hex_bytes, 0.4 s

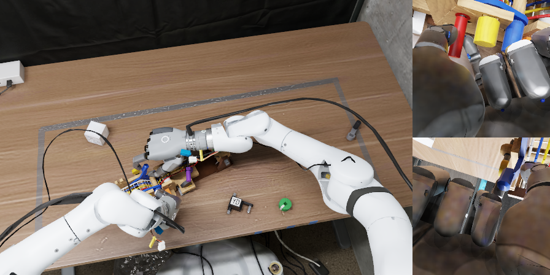R -173 1012 427, -49 86 -11, 83 43 -35, 24, tips -61 -146 231, -57 -177 232, -30 -145 134, -9 -147 131, 10 -153 122. L -181 1065 332, -65 56 52, 75 58 31, 9, tips -56 159 220, -57 178 222, -30 153 127, -9 155 123, 10 160 115. Camera 1131, 0 88 47, 100 0 0

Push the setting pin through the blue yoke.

7FD7FF7D47F47FC7FAAA07F082080A7F27DB80B8008008008008008008008008007F78067FA7F17F5806FFF800800800800800800800800800800800800800800800
